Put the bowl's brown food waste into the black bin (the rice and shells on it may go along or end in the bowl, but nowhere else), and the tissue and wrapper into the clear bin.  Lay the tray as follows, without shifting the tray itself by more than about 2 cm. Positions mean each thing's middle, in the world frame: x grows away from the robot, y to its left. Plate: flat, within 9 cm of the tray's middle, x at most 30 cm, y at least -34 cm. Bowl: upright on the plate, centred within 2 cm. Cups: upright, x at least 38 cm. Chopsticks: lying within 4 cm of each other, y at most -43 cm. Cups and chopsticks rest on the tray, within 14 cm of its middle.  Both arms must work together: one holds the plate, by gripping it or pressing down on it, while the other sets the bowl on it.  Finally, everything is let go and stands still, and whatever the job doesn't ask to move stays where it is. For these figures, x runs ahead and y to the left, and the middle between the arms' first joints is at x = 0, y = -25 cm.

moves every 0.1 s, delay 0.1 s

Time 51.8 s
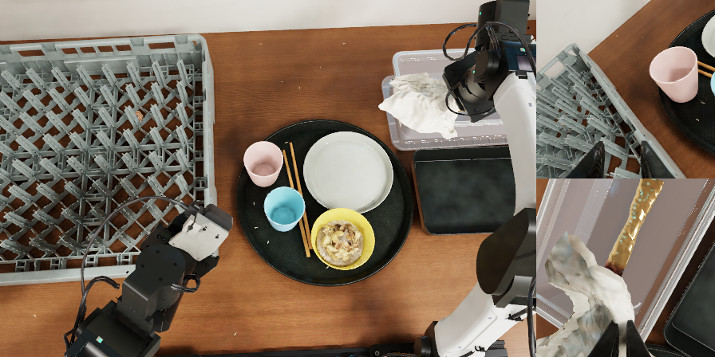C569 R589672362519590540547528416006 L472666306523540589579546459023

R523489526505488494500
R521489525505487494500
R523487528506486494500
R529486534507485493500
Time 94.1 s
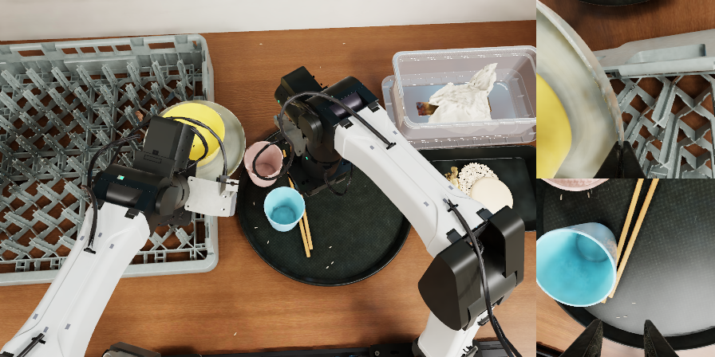C569 R517683319494600495589507546026 L463681318502593536487536408002

R498507499500500498500 L493489501504503496499
R498505500 L495489502504503496499
R498505500 L496490501504503496499
R498504500 L496490501504502496499
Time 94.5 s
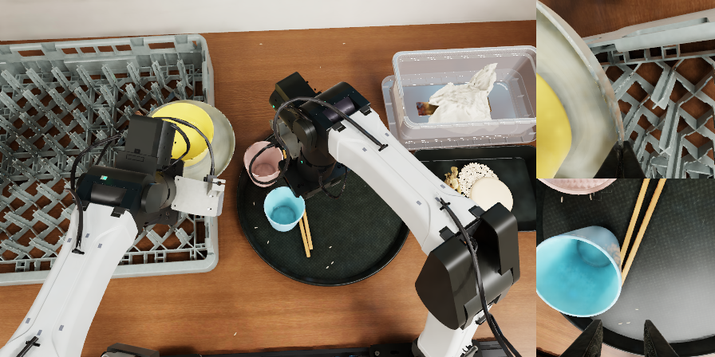C569 R516686319495600495589507546026 L458681319502593536486536408002

R499504500 L496490500504502496499
R499504500 L497490500504502496499
R500503500 L500490500504502496499
L503490500504502496499
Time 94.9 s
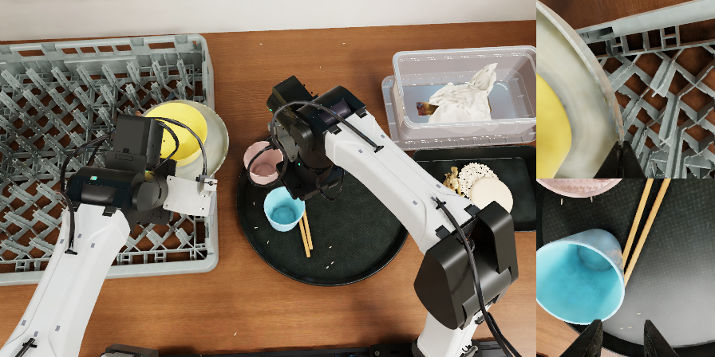C569 R515687319495600495589507546026 L455681319503593536486536408002

L504490500504502496499
L504490500504501496499
L504492501504501497499
L503494501503500497499
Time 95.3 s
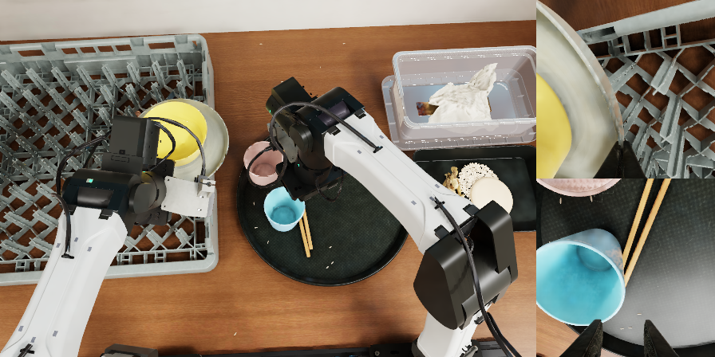C569 R515688319495600495589506546026 L455680318504593537485537409002

L503495501503500497499
L503493502503500497499
L503493502503500497499
L503493502503500498499
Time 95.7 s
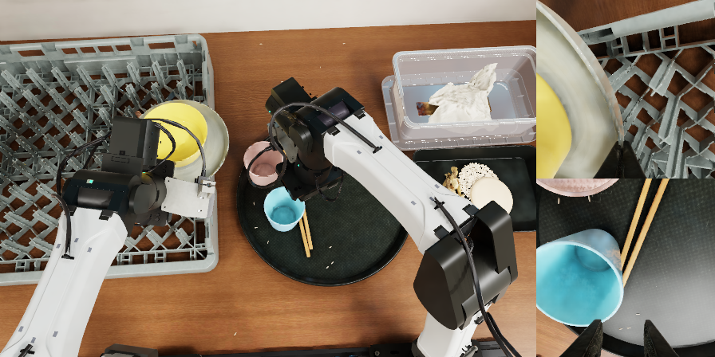C569 R515688319496600495589506546026 L456680318504593537485537408002

L503493502503500498499
L503493502503500498499
L503493502503500498499
L503493502503500498499
L503493502503500498499
L502495502502500498499
L502497502
L502498502
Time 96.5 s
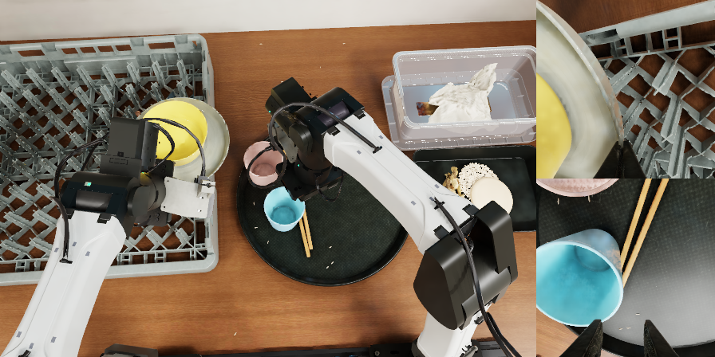C569 R515688319496600495589506546026 L456679318505592539485539409002

L501498502
L501498502
L501498502
L501498502
L501498502
L501498502
L500498502
L500498502
L500498502
L500498502
R498508501 L500498502
R497516502 L500498502
R497521500 L500498502
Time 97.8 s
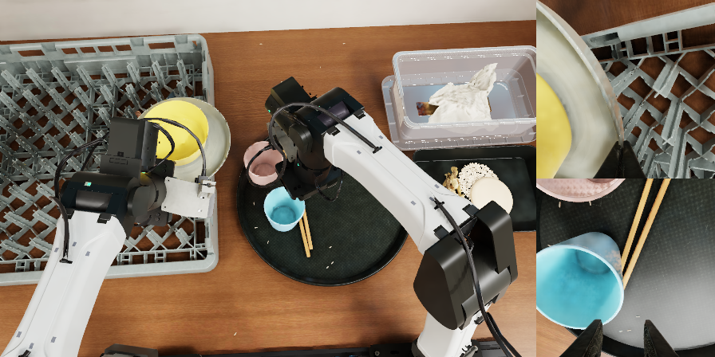C569 R514688320495600497589506546026 L456679318506592539485539409002

R501521496497500498500 L500498502
R501520496497500498500 L500498502
R502521496497500498500 L500498501
R503521496496500497500 L500498502
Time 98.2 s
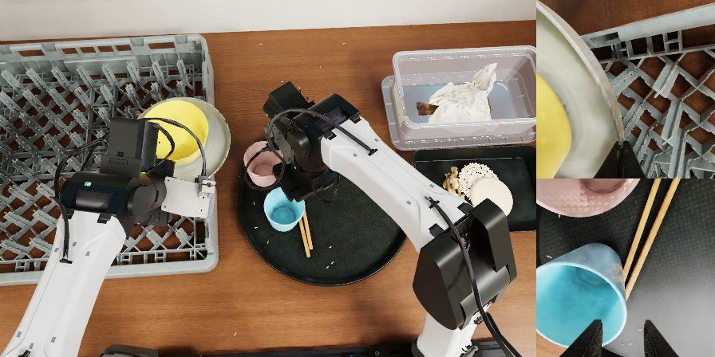C569 R513692320494600498588506546026 L456679318506592539485539409002

R503520495496500497500 L500498502
R502520496497500498500 L500498502
R502520496497500498500 L500498502
R503519495497500498500 L500498502
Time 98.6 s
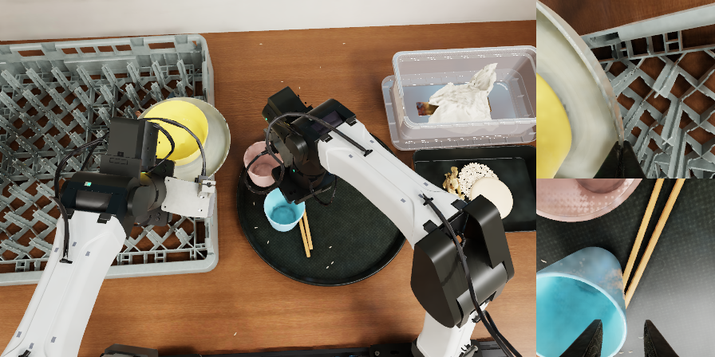C569 R513695320494600498588506546026 L456679318506592539486539409002

R503516495497501498500 L500498501
R503513495497500498500
R503510496497500498500
R503510496497500498500
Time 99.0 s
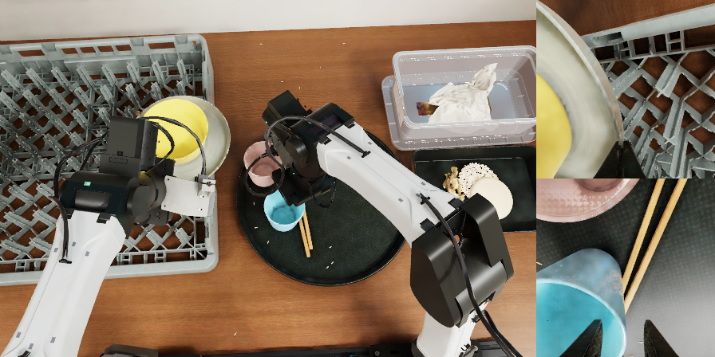C569 R513697320494600498588506546026 L456678319506592539486540409002

R502510496497500498500
R503510496497500498500
R503510496497500498500
R503510497497500498500
R503510496497500498500
R503510497497500498500
R503509496497500498500
R503509496497500498500
R503509497497500498500
R503509497497500498500
R503509497497500498500
R502509497497500498500
R502509497497500498500
R502507497
R502505497
R502505497
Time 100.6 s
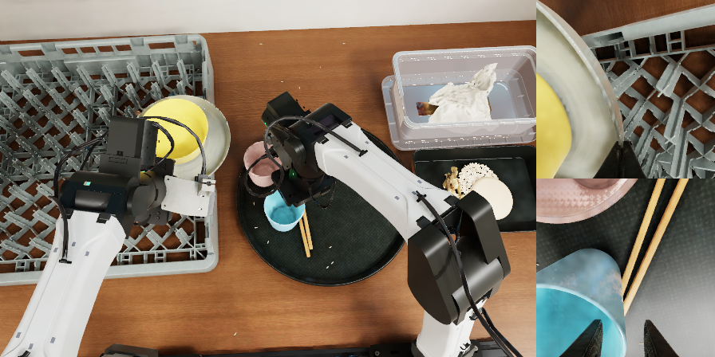C569 R513698320495600497589506546026 L456678319506592539486540409002

R502505497
R502505497
R502505497
R502505497
R502504497
R502503498
R501501499500500500484
R501501499500500500484
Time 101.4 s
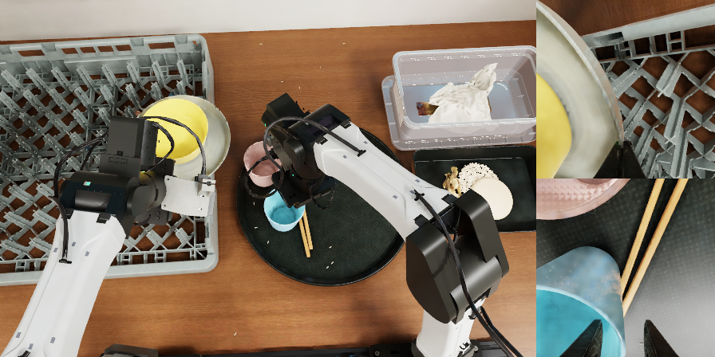C569 R514699319496600496589506546026 L456678319506592539486540409002

R500500500500500500492
hold
hold
hold
R500499501501500500490
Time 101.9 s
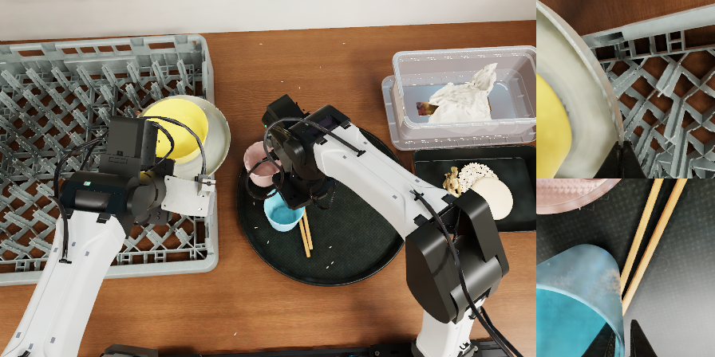C569 R514699319496600495589505546010 L456678319506592539486540409002

R499499501501500500490
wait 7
R498489504503500502496
R495479508505500504496
R503464514505502504496
R511450520505504504496
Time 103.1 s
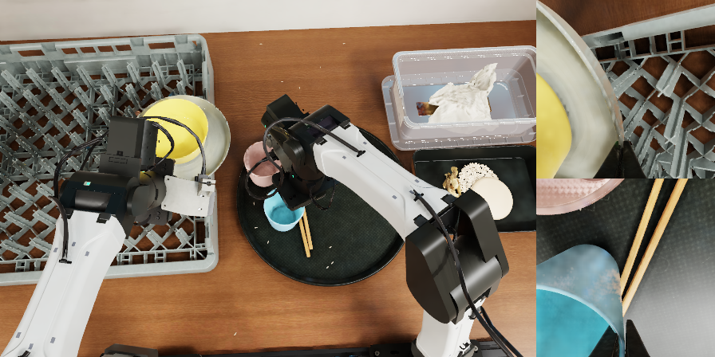C569 R514699319497600495589505546005 L456678319506592539486540409002

R520458528505506503496
R528473536504507503496
R531485534503506502496
R532493534501505501496
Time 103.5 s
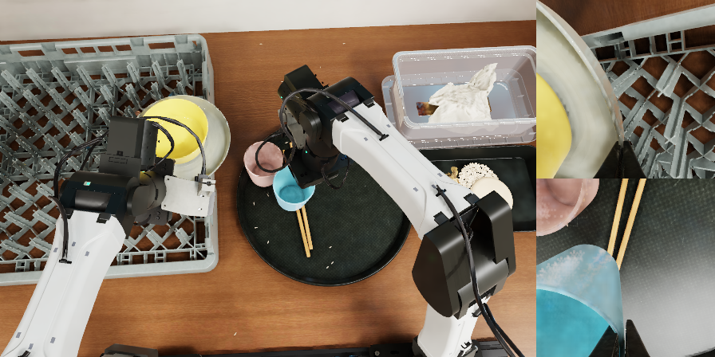C569 R520689327495600498592506539005 L456678319506592539486540409002

R532498532499505500496
R532499532499505500496
R532498533500505501496
R533497533500504501496
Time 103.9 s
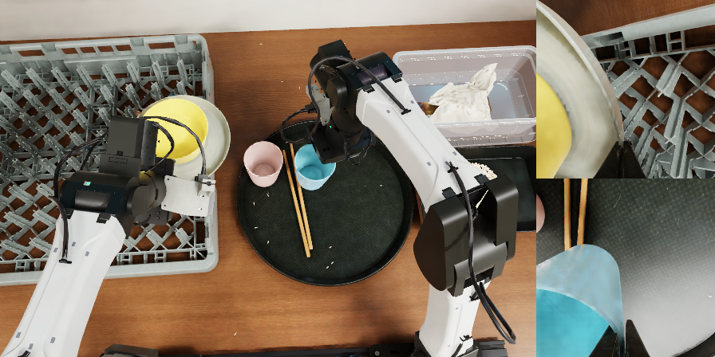C569 R530689337495600497595505530005 L456678319506592539486540409002

R532496532500504501496
R529503528500504501496
R523508524500503501496
R519509518
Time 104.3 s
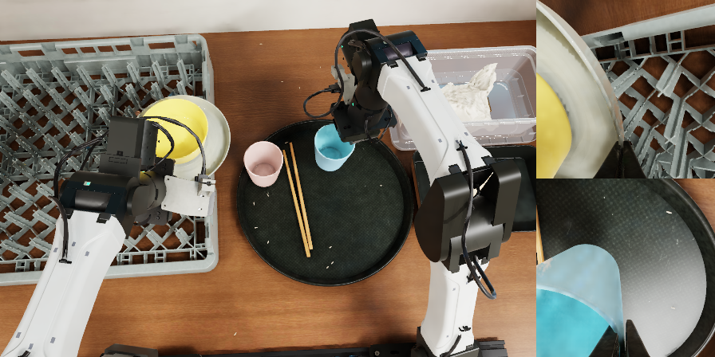C569 R539691346495600497597505523005 L456678319506592539486540409002

R515506514500501500496
R510506510
R506506508
R504507506
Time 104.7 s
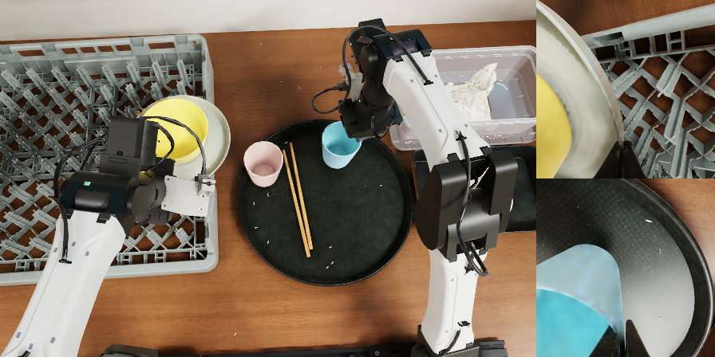C569 R543694350496600496598505521005 L456678319506592539486540409002

R505510502
R506512499
R506512499
R506512499
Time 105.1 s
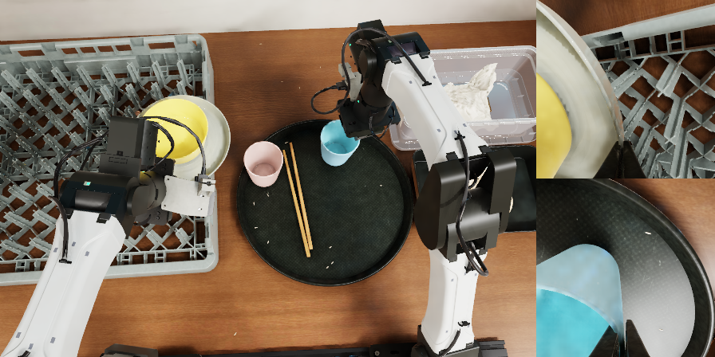C569 R542697351496600497598505521005 L456678319506592539486540409002

R506510499
R506507499
R506505499
R506504500
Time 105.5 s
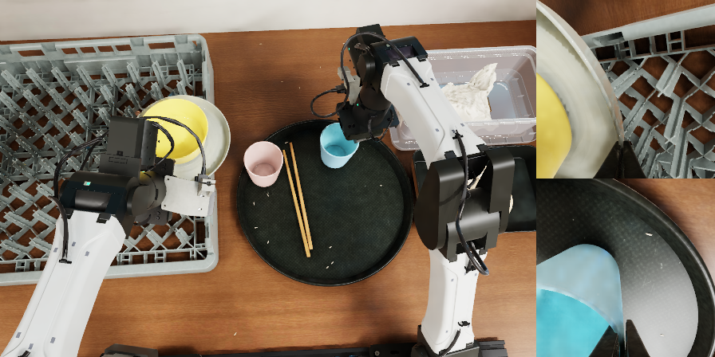C569 R543699351496600497598505521005 L456678319506592539486540409002

R506503500
R506503500
R506503500
R506503500
R506503500
R505503500
R502502500
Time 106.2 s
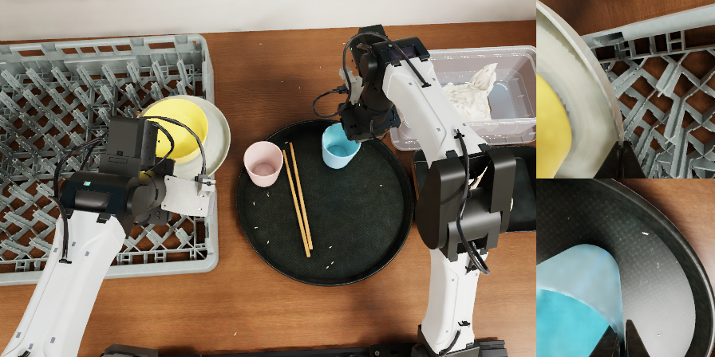C569 R544699351496600497598505521005 L456678319506592539486540409002

hold
hold
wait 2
R499501500500500501520
R499500500500500501520
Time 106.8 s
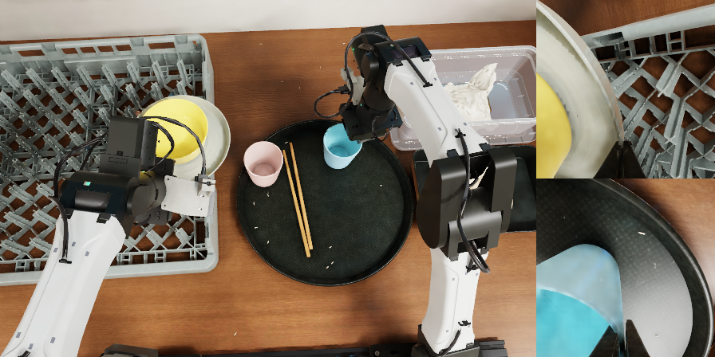C569 R544699351496600497598505522007 L456678319506592539486540409002

R500500500500500501513
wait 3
R498489503503500501500
R497478506506500502500
R495457501506500502500
R493435497507500502500
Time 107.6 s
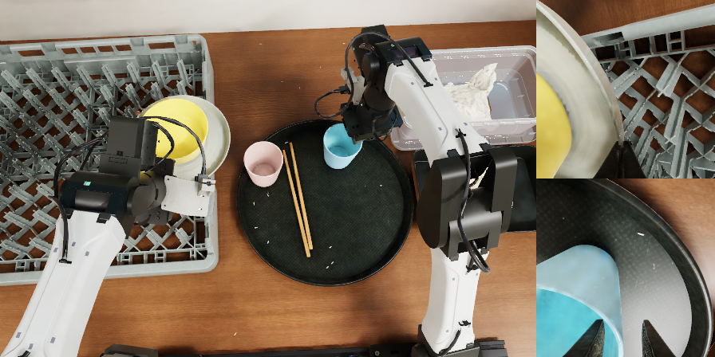C569 R544699351496600496597505522023 L456678319506592539486540409002

R484442488511501502500
R477460481516502503500
R471477468514502502500
R478487471508502500500
